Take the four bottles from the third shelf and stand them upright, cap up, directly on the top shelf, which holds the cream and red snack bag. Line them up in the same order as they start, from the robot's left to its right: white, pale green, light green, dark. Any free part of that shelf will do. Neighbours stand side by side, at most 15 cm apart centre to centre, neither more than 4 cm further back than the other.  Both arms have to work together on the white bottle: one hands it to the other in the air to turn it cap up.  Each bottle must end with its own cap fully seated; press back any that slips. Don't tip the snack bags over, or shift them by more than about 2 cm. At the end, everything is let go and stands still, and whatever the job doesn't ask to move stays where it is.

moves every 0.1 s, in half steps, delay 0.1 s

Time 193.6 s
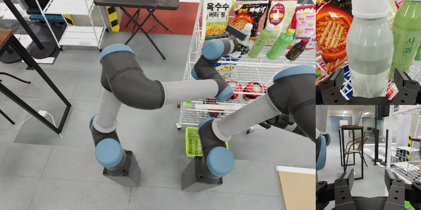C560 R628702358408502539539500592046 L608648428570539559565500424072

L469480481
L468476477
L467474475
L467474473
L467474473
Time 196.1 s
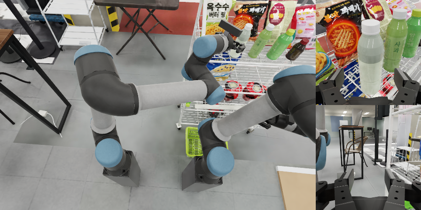C560 R628702358408502539539500592046 L595636417570540559565500424072

hold
hold
hold
hold
hold
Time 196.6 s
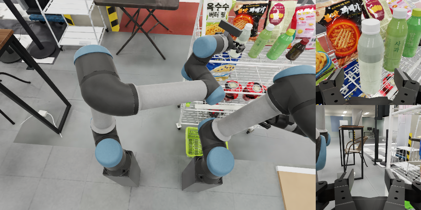C560 R628702358408502539539500592046 L595636417570540559565500424072

done
